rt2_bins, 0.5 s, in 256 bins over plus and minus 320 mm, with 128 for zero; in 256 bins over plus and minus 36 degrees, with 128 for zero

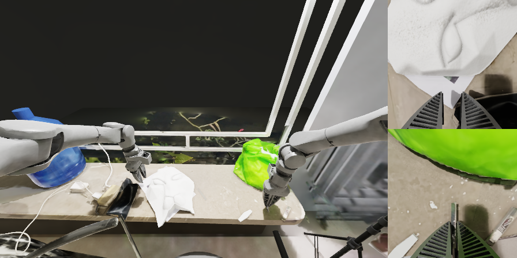R 447 -360 42, 0 0 -100, -19 -98 0, 8. L 581 333 72, 3 -7 -100, -98 18 -4, 30. Base. Camera 39 25 732, 86 0 -50, 0 -100 0

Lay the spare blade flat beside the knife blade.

0 134 129 130 125 126 135 247 128 128 128 128 128 128 191 128 128 128
